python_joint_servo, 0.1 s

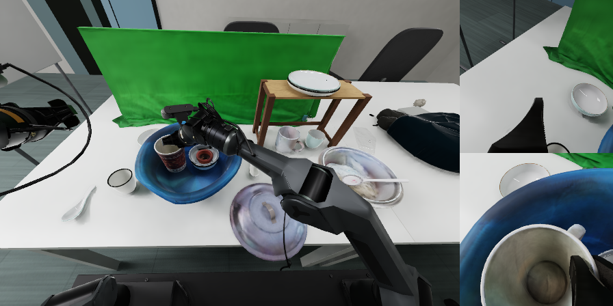R joints 53 141 -137 -12 47 30, 413 197 156, 54 46 -71, 51 -84 -16, 10. L joints 18 58 -54 19 31 -29, 296 435 312, 77 42 -48, 54 -83 13, 78. Camera 6 43 527, 68 -3 -73, -1 -100 3
right.servo_j([0.925, 2.458, -2.398, -0.216, 0.825, 0.520])
right.gripper.move(0.010)
left.servo_j([0.312, 1.004, -0.935, 0.325, 0.534, -0.510])
left.gripper.move(0.078)

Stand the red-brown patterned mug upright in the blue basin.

right.servo_j([0.918, 2.476, -2.412, -0.203, 0.837, 0.506])
right.gripper.move(0.000)
left.gripper.move(0.077)
